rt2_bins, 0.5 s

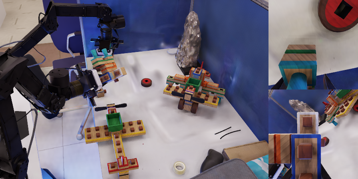R 362 -56 161, 96 25 -10, 11 -70 -71, 31. L 500 305 53, 5 11 -99, -87 49 1, 49. Camera 161 -819 740, 31 71 -63, 92 -40 0

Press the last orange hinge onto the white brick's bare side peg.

0 128 128 128 128 128 128 255 127 129 123 128 128 128 110
